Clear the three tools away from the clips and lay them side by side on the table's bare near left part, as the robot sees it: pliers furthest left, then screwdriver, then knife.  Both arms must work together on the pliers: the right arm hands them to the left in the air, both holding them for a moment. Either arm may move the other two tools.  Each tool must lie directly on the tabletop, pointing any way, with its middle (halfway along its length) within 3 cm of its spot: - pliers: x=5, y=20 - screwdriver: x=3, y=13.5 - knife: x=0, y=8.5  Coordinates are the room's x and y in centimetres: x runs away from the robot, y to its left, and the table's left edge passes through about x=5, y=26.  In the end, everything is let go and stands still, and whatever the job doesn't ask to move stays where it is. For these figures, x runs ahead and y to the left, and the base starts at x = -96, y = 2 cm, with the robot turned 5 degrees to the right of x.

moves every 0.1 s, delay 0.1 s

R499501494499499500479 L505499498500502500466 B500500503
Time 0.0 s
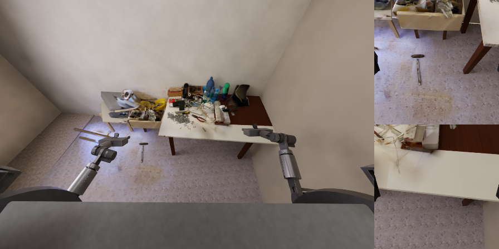C550 R627707410500569573600498501096e631667275 L369717400503566575600498498097e364669261 E500550

R497503487498497500479 L511499496499503501466
R496506480497496499493 L517498493498505502489
R495507474496495498500 L523497491499507501500
R492508467495493498500 L528497488498509502500
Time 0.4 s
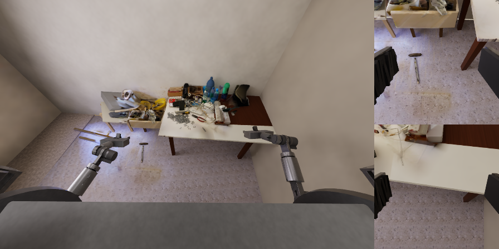C550 R625708403497571570600498506076e634667270 L375716398507567574600500491065e363669260 E500550

R491509461494492499500 L533497486497511503500
R490511454493490498500 L540495485497513502500
R490513450492489497500 L545494482497514503500
R489513448492490498500 L547494481497515503500
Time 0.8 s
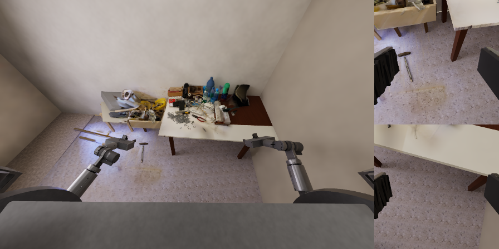C550 R620712385490578562598497521076e640667260 L391714391517571569596503473064e361668260 E500550

R489512447492489498500 L548495481496515503500
R489513447492489498500 L548494481497515504500
R490513449492490498500 L549493481497516503500
R490511454493491498500 L549493481496516503500
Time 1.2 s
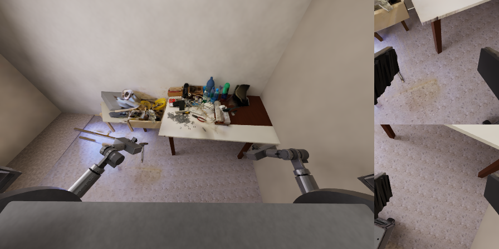C550 R615717362482585549593498537076e647666248 L412712382528576559587506451064e361668262 E500550

R492509461494492498500 L548493482497515503500
R493508467495493499500 L548493482497515503500
R495507473496494499500 L548493481497515503500
R497505480497496499500 L549492481497515503500
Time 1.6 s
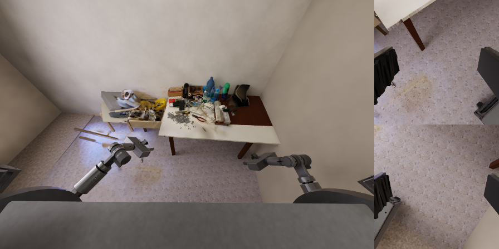C550 R611720347479589541589500547076e651664241 L430710374536580548575506434064e364668268 E500550

R497503487498497499500 L549493481497515503500
R498502493 L549493482497515503500
L549493481496515503500
L549492482497515503500
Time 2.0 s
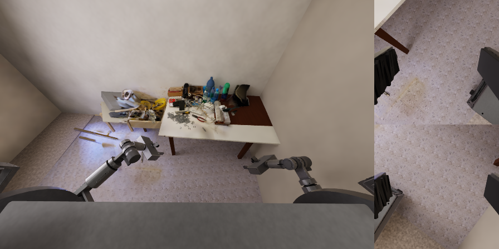C550 R610722341478591536586500551076e653663238 L454707363541585532554505416064e374667278 E500550

L549492482497516503500
L547493482497515502500
L545493483497514502500
L540494484497512503500
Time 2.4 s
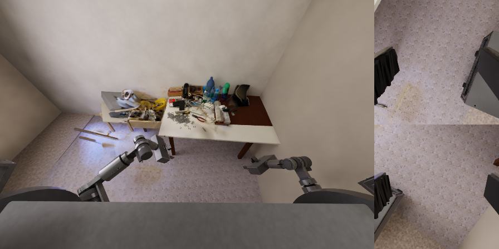C550 R610722341478591536586500551076e653663238 L475705355543588518533503406064e387664287 E500550

L535494487498510502500
L528495490498509501500
L522496492498507502500
L516497494499505501500
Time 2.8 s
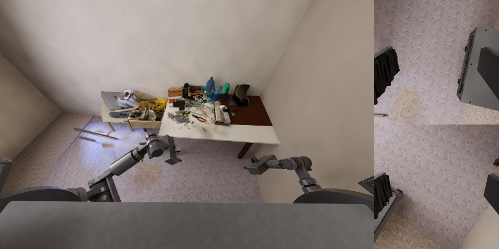C550 R610722341478591536586500551076e653663238 L489703349542590508519500402064e397660293 E500550

L512498495500504500500
L506499498
L502499500
hold
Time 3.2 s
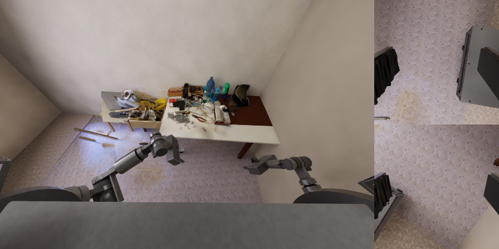C550 R610722341478591536586500551076e653663239 L493702347542591506514500401064e401658295 E500550

hold
B505500502
B510500504
B515500505
B519499506
B521499507
B522499508
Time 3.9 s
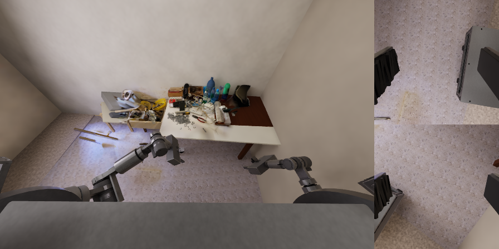C550 R610722342478591536586500551076e653663239 L493702348542591506514500401064e401658295 E500550

B522499508
B522499508
B522499508
B522499508
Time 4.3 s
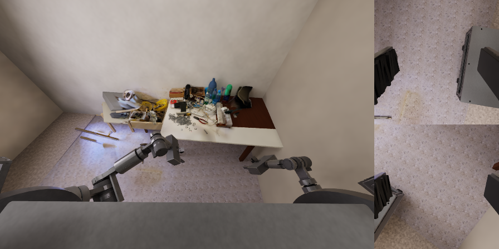C550 R610721340478591536586500551076e653662238 L493701347542591505514500401064e401657294 E500550

B522499508
B522498508
B522498508
B522498509
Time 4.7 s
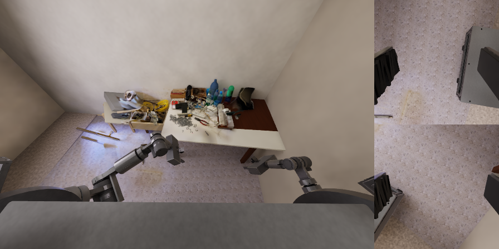C551 R611723341478591536585500552076e656664239 L494703345541591506516500401064e403659291 E500550

B522498509
B522499509
B522499509
B522499508
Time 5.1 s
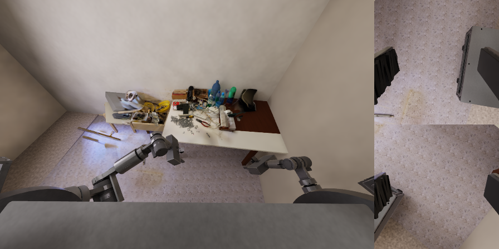C549 R613724350477591536584500554076e660665248 L496704352541591507517500401064e406660297 E500550

B522499508
B522499508
B522499508
B521499508
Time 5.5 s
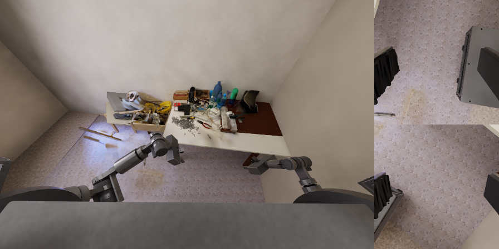C550 R608723338478591536586500551076e652664236 L491703344542591506514500401064e400659291 E500550

B521499508
B521499509
B522499509
B522499509
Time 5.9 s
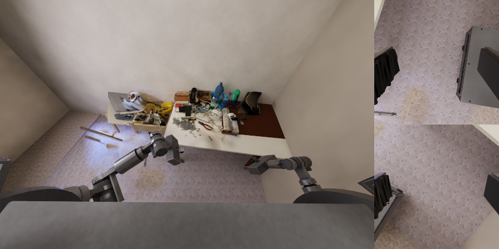C550 R612720342478591536586500551076e655662240 L495701348542591506514500401064e403657295 E500550

B522499508
B522500508
B522500508
B522500508
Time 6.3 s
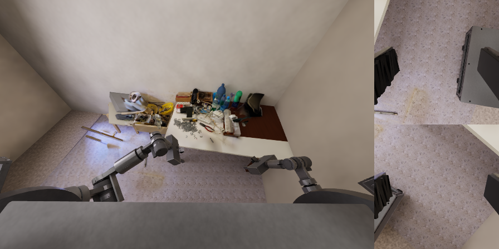C550 R608726343478591536586500551076e651667240 L491707349542591505514500401064e399663296 E500550

B522500509
B522500508
B522500508
B522500508
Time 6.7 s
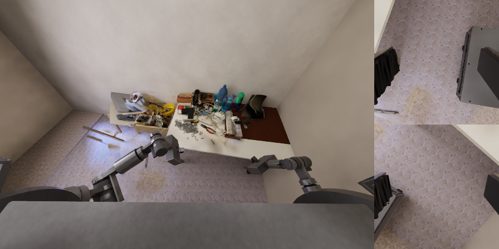C550 R616721347478591536585500552076e660662244 L499702351542591506515500401064e408658297 E500550

B522500509
B522500509
B522501509
B522501508
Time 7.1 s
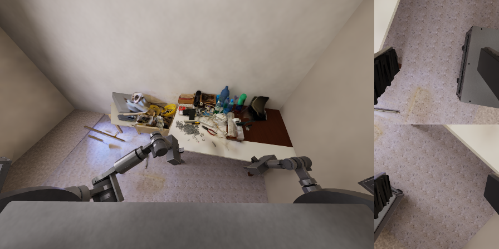C550 R613721341478591536586500551076e656663238 L496702347542591506514500401064e404658294 E500550

B522501508
B522500508
B522500508
B522500508
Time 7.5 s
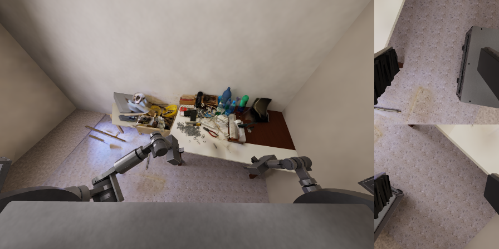C551 R610725340478591536586500552076e654666238 L492706345542591506515500401064e401662291 E500550

B522500508
B522500509
B522500509
B522500509
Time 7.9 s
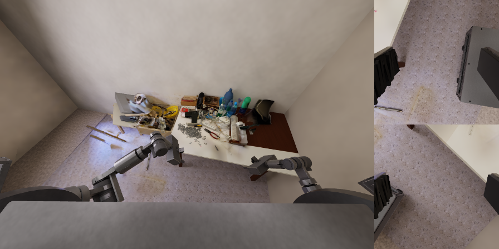C550 R609721340478591536586500551076e651663237 L491702347542591505514500401064e399658294 E500550

B522500508
B522500508
B522500508
B522500508
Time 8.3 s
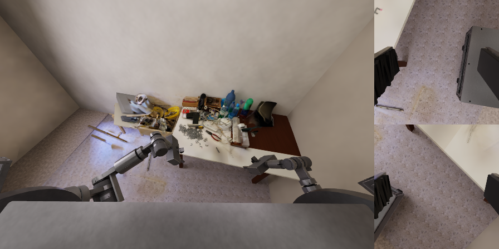C550 R611722340478591536586500551076e655663238 L494702346542591506515500401064e402658292 E500550

B522500508
B522500508
B522501509
B522501509
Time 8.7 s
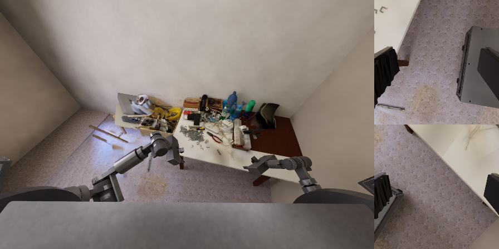C550 R613720342479591537587500550076e655661239 L496700350542591505513500401064e403656298 E500550

B522501509
B522500508
B522500508
B522500508
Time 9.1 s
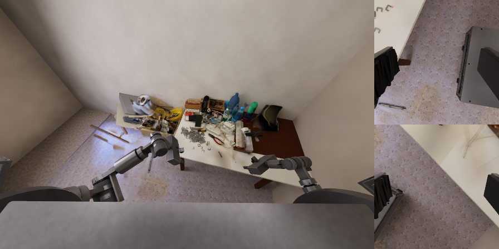C550 R611722342478591536586500552076e655663239 L494702347542591506515500401064e402658293 E500550

B523500508
B523500508
B523500509
B522500509
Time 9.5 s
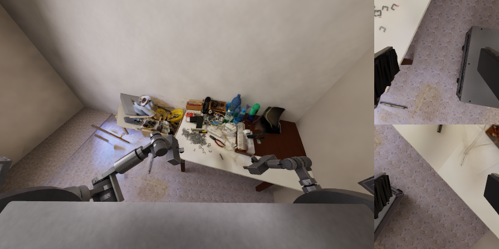C550 R612722343478591536586500551076e656663240 L495703348542591506515500401064e403659295 E500550

B522500509
B522500508
B522500508
B522500508
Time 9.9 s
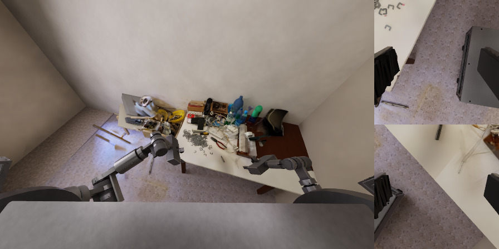C550 R610722345478591536586500551076e653663242 L492702350542591506514500401064e401658297 E500550

B522500508
B522500509
B522500509
B522500508
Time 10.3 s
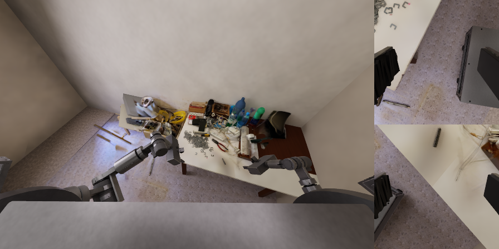C550 R609721343478591536585500552076e654662241 L492701348542591506515500401064e401657294 E500550

B522500508
B522500508
B522500509
B522500509
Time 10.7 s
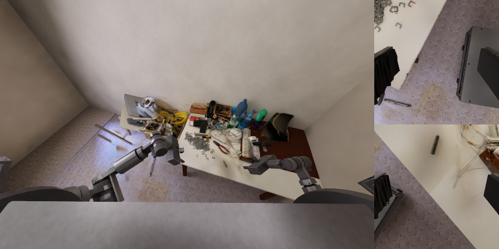C549 R610722345479591537586500550076e652663242 L493703352542591505513500401064e401659300 E500550

B522500509
B522500508
B522500508
B522500508
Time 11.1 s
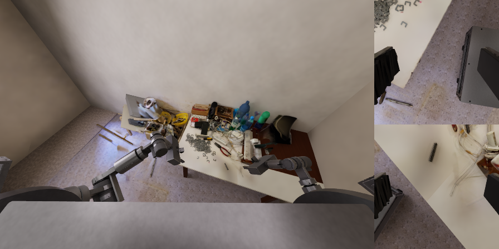C549 R611720344478591536585500553076e656661242 L493700348541591506516500401064e402656294 E500550

B522500508
B522500508
B522500508
B522500508
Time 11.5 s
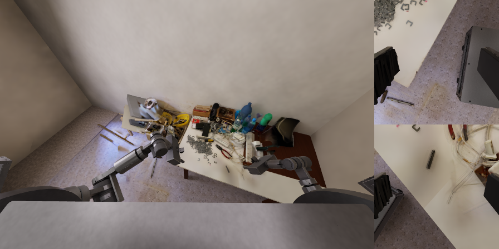C550 R611721343478591536585500552076e655662241 L494702348542591506515500401064e403658294 E500550

B522500509
B523500509
B522500509
B523500509
